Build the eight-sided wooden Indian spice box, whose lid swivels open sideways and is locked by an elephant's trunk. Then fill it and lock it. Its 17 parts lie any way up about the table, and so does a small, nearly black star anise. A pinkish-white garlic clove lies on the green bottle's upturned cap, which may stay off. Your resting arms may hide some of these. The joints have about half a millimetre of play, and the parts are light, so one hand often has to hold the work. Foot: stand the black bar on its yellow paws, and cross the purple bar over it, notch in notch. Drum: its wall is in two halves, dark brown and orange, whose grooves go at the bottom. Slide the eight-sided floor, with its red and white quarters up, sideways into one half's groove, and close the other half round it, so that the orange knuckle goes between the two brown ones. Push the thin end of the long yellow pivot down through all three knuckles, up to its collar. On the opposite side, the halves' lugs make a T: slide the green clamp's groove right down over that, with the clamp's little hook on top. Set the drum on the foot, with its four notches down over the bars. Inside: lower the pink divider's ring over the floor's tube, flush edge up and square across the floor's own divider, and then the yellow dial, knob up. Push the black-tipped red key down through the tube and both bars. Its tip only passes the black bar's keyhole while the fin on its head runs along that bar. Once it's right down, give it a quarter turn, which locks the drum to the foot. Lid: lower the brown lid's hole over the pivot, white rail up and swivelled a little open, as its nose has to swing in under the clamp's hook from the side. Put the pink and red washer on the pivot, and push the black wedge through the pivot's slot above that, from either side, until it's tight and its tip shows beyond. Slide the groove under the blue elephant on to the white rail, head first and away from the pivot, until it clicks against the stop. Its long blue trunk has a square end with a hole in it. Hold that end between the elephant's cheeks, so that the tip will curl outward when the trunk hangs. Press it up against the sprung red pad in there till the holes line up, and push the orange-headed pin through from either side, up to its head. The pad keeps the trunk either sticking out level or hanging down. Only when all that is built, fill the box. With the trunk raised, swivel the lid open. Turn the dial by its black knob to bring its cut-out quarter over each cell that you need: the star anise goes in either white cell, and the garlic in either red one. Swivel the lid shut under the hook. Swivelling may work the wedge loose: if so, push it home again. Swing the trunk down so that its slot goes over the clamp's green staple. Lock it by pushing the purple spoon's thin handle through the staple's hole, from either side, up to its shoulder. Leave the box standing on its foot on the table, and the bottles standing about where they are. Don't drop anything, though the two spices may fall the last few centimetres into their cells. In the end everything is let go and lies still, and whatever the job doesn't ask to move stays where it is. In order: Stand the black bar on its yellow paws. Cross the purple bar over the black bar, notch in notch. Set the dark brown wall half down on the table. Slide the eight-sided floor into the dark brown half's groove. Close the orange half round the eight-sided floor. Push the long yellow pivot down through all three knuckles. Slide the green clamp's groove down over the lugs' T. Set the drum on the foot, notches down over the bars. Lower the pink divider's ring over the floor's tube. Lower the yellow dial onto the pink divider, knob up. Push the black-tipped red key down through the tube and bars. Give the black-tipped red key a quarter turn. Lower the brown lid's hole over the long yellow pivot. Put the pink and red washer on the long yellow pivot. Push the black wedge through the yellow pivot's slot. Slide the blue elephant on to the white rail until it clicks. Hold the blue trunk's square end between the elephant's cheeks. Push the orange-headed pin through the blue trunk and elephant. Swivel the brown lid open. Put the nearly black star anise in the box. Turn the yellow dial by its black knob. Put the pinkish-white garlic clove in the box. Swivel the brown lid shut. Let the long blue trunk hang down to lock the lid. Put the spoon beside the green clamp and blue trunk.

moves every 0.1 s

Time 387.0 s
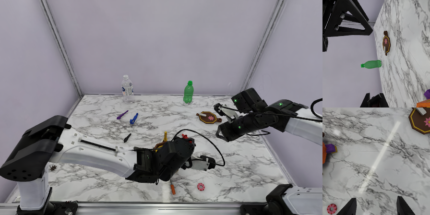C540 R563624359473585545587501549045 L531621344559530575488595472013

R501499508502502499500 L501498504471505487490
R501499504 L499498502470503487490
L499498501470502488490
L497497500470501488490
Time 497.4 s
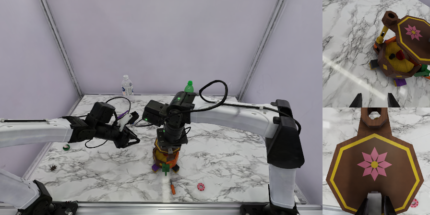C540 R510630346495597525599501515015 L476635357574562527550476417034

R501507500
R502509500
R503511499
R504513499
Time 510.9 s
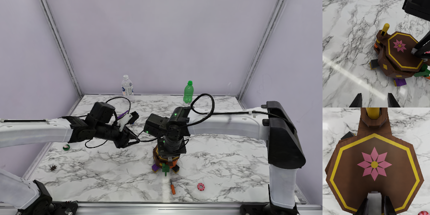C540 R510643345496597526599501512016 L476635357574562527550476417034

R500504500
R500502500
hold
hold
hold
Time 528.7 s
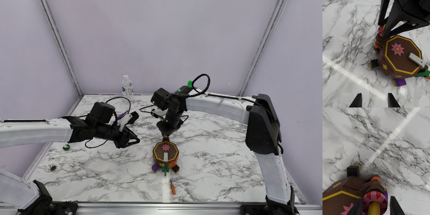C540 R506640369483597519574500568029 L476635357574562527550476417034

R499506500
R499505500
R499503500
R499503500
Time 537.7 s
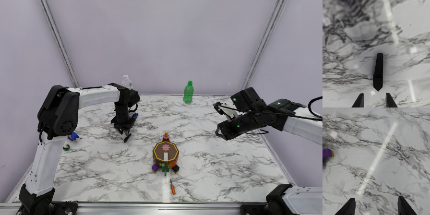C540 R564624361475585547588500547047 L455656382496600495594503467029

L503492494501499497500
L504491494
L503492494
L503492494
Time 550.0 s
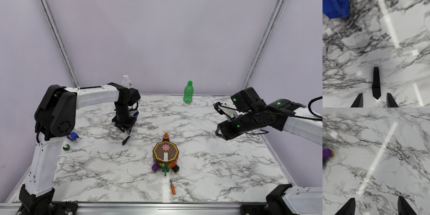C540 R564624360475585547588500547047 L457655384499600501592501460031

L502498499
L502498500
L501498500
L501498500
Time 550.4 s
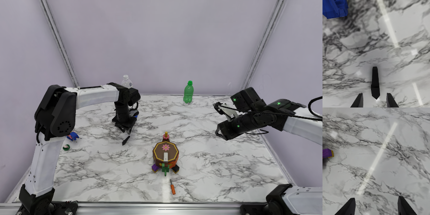C540 R564624360475585547588500547047 L457654383500600501591501460031

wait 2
L498496494499498501500
L497494489499497501500
L495493485498496501500
L495492483498496501500
L495492483498496501500
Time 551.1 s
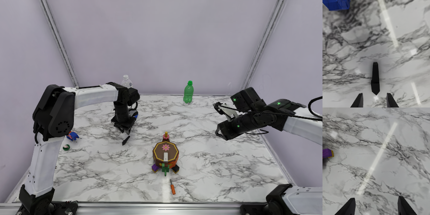C540 R564624360475585547588500547047 L457653382499600500592501462031

L495496484498496501500
L496501484498497501500
L495505483497497501500
L496505484498497501500
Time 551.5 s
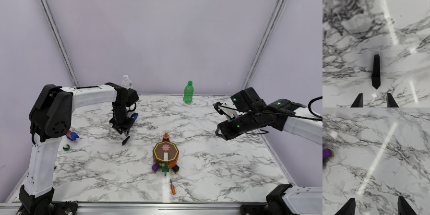C540 R564624360475585547588500547047 L455654379498600497593501464031

L498503487499497500500
L500501490
L502499493
L502499495
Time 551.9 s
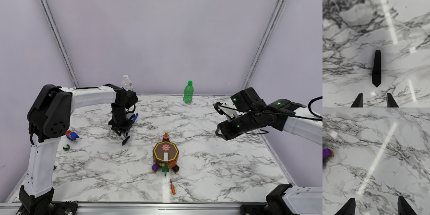C540 R564624360475585547588500547047 L454654377498600496594501466031

L502499495
L502499494
L502499494
L501499495
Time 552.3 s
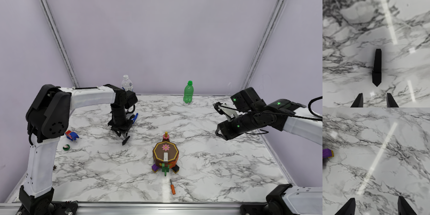C540 R564624360475585547588500547047 L454654377498600497594501467031

L501499498
hold
hold
hold
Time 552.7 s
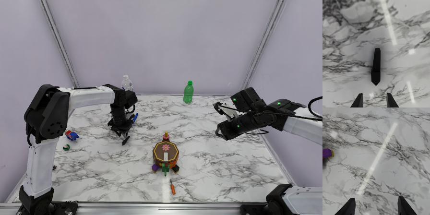C540 R564624360475585547588500547047 L454654376499600497594500467031

hold
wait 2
L500509500
L500515499
L500519499499500500500
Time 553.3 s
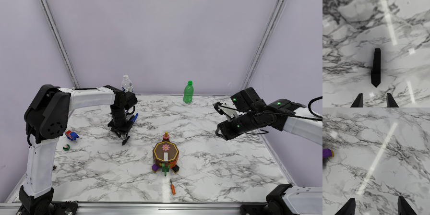C540 R564624360475585547588500547047 L454656376498600497594501467031

L501517501
L502516502
L501517502
L500518500
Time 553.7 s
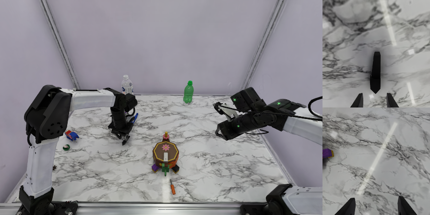C540 R564624360475585547588500547047 L454658376499600498594500467031

L500518500
L500519500
L500521500
L500520499497500502500
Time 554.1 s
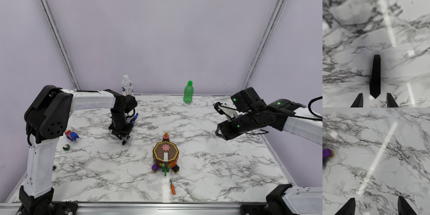C540 R564624360475585547588500547047 L454660376500600499594500467031

L500517499497500502500
L499515498497500502500
L499513499497500501500
L499512499497500501500
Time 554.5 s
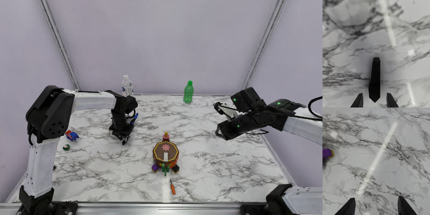C540 R564624360475585547588500547047 L454661376500600499594499467031

L498512498497500502500
L499511498497500502500
L499507499
L499502501
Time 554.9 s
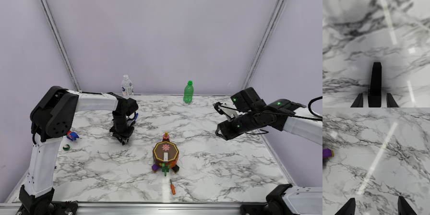C540 R564624360475585547588500547047 L454664375498600496594500467031

hold
L500498501
L501498501
L501498501
L501498501
L500498501
L500498501
L500498501
L501498501
L501498501501500500477
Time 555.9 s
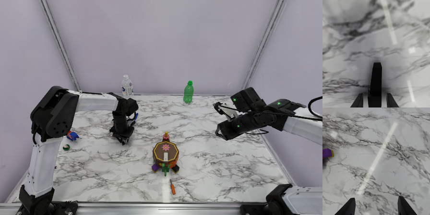C540 R564624360475585547588500547047 L454665375498600495594500467027

L501498501501500500477
L500498501501500500486
L500498502501500500494
L500498501501500500494
L500498501501500500494
L500498501
L500498501
L500498501
L500498501
L500498501
L500498501
L500498501
hold
L501498501
L501498501
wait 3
L500490501
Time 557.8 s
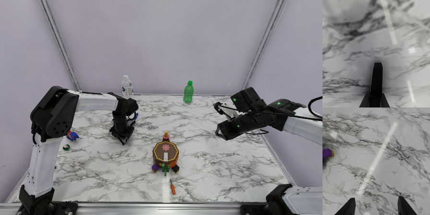C540 R564624360475585547588500547047 L454665375498600495594500467015

L500482500
L499484500503500500490
L498491498505500500490
L497503496504500501490
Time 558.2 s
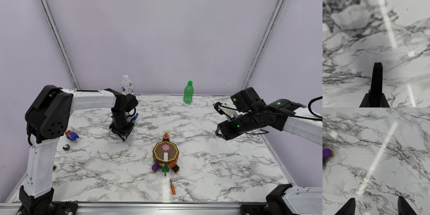C540 R564624360475585547588500547047 L455658377501600501594500467015

L496513494
L495520495
L495518496
L495516496
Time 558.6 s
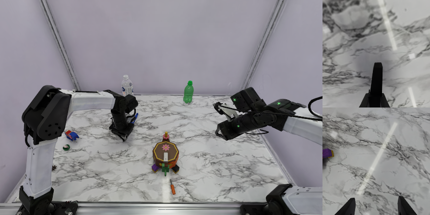C540 R564624360475585547588500547047 L455659377501600504594501467015

L495515495497500502490
L494515494497500502490
L494515493496500502490
L494515493496500502490
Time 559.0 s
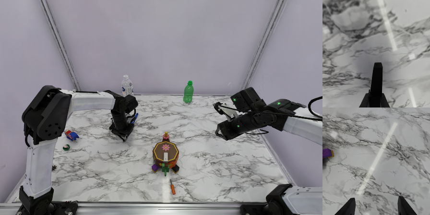C540 R564624360475585547588500547047 L455660377501600504594501467015

L495513494497500502490
L497511496497500502490
L498509497
L499507499
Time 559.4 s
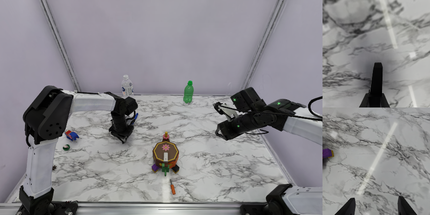C540 R564624360475585547588500547047 L454662375499600502594501467015

L499504499
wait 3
L500501501
L501503502501500500490
L501505502
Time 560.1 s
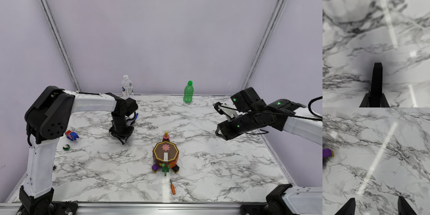C540 R564624360475585547588500547047 L454663375499600501594501467015

L501508501
L499507500
L498506499
L499503500
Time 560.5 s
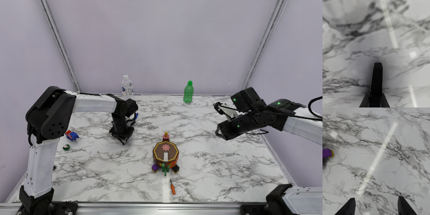C540 R564624360475585547588500547047 L454664376499600501594501467015

L499502500
L499502500
L499502500
L499502499
L499502499
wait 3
L499500500500500500521
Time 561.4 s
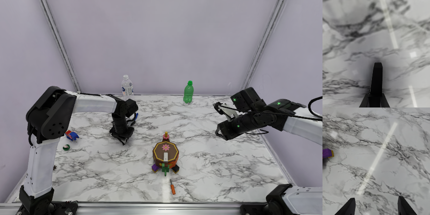C540 R564624360475585547588500547047 L454665376499600501594501467016

L499500500500500500521
L500500500500500500518
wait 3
L500498501
L500498501
L500493501
L500489500
L501481501
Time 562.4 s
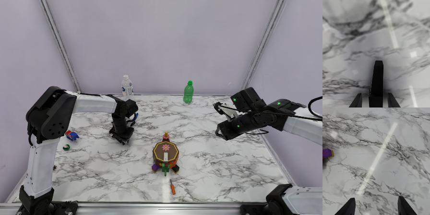C540 R564624360475585547588500547047 L454665375498600501594502467034

L501474502
L506465511501502499500
L510458519501504498500
L510465520501505498494
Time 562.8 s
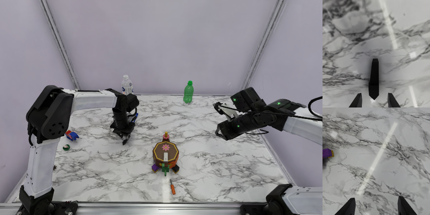C540 R564624360475585547588500547047 L457657380500600504594501465033

L505481513499505500494
L497497504496504502495
L496500504496504502500
L499496508498503501500
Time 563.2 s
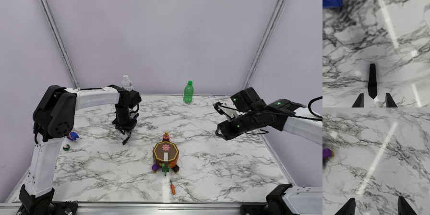C540 R564624360475585547588500547047 L458656381499600501592502461029

L500493510
L499492508
L497494505
L496494504
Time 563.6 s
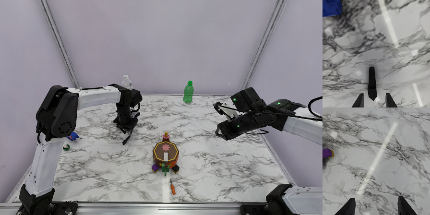C540 R564624360475585547588500547047 L459656382499600501592502460029

L496494505
L497494505
L497495505
L497497503
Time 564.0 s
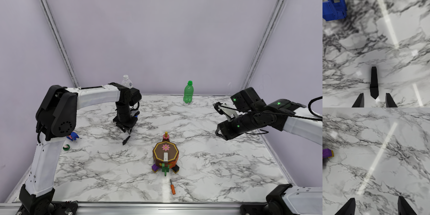C540 R564624360475585547588500547047 L458654384499600502592502460029

L498499501
hold
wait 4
L502496498505501497500
L502493495510501495500
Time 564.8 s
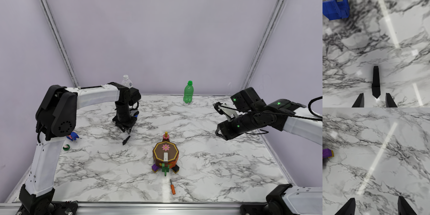C540 R564624360475585547588500547047 L457655384499600502592502460029

L501496494511501494500
L503493497512501493500
L508492504513501493500
L508494505510501495500
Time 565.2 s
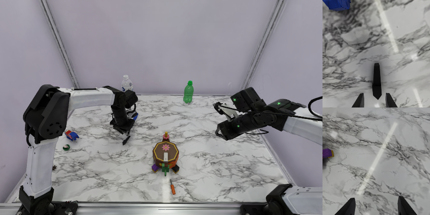C540 R564624360475585547588500547047 L456656382503600508592501460029

L506496502507501497500
L506494501506501498500
L504494499505501498500
L504494498504501499500
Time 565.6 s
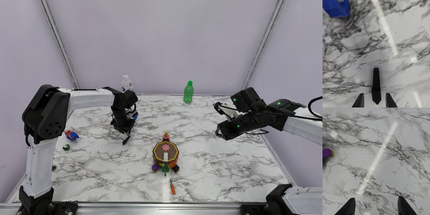C540 R564624360475585547588500547047 L457656383504599510592500460029

L503493497503501499500
L503492498503501499500
L502494499
L501498499
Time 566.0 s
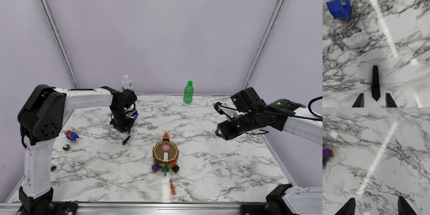C540 R564624360475585547588500547047 L457654382506599513592500460029

hold
L499503500
L499502500
L499502500
L500502500
hold
hold
L500502500
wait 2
L500510501
L499517503
L500522504
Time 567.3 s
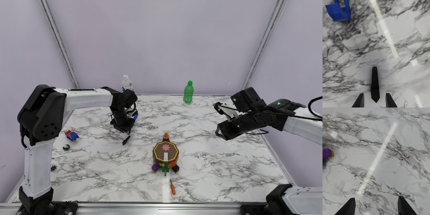C540 R564624360475585547588500547047 L458655383506599514591500459029

L500523503
L500521501
L501517502
L501515501
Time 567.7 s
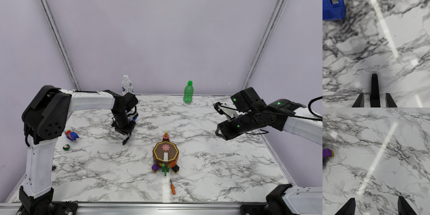C540 R564624360475585547588500547047 L458659383506599513591500459029

L501516501
L500517500
L500517500
L500515500
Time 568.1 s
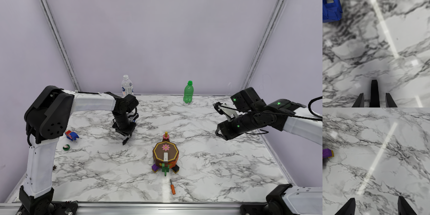C540 R564624360475585547588500547047 L458662384506599513591500459029

L500512500
L500509499
L499508499
L499508498
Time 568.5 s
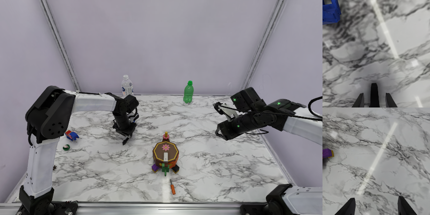C540 R564624360475585547588500547047 L458663384506599514591500459029

L499508498
L499507498
L499504499
hold
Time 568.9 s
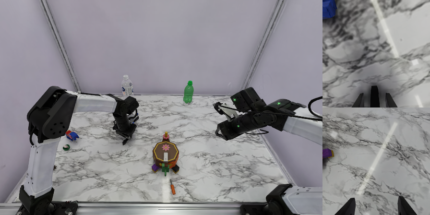C540 R564624360475585547588500547047 L458665384505599513591500459029

hold
hold
L500500500500500500478
L500499500500499500478
